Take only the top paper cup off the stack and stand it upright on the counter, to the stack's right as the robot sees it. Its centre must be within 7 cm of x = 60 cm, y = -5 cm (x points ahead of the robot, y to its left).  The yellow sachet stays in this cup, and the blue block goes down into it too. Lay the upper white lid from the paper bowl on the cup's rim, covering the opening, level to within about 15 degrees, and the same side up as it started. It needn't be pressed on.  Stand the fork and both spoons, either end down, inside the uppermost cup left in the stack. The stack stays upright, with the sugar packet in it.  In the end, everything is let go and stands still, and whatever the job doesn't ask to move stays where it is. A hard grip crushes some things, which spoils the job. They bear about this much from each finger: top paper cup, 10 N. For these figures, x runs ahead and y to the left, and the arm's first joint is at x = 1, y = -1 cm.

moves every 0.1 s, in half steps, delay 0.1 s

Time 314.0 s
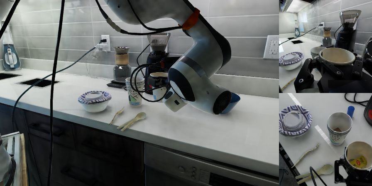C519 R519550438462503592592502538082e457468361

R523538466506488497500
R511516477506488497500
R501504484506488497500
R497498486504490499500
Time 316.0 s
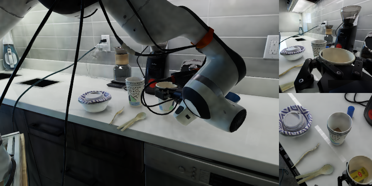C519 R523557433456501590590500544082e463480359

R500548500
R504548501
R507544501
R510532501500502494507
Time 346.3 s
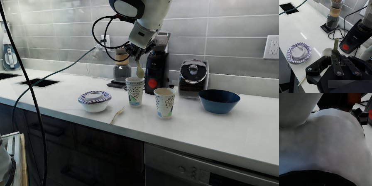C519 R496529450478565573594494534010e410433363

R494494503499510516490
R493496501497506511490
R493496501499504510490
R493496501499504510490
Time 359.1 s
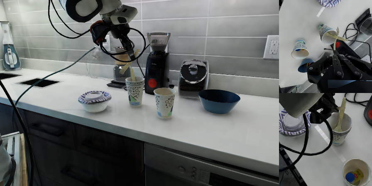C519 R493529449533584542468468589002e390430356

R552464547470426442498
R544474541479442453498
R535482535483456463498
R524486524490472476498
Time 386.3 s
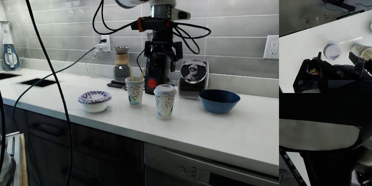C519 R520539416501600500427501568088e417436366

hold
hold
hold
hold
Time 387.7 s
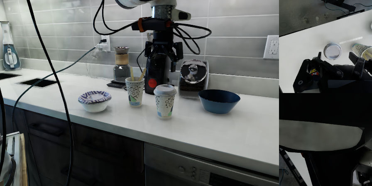C519 R520539417501600500427501568088e417436366

done
